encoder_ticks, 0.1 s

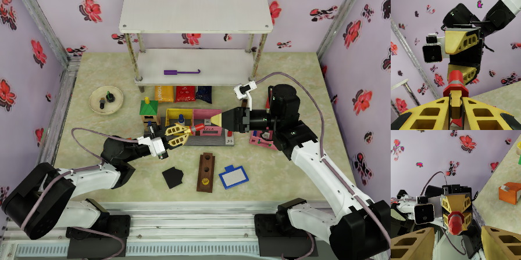R joints 20 62 48 0 -65 44, 223 -65 318, 8 99 -11, 54 -14 -83, 40. L joints -39 76 20 79 39 17, 200 19 291, 20 -94 29, -80 -33 -50, 10. Camera -166 -4 952, 49 -1 -87, -1 -100 0
2272,2759,2592,2049,1309,2544,40,1608,2911,2275,2946,2488,2236,10

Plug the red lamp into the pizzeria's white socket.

2276,2749,2573,2077,1319,2547,40,1608,2911,2275,2946,2488,2236,0
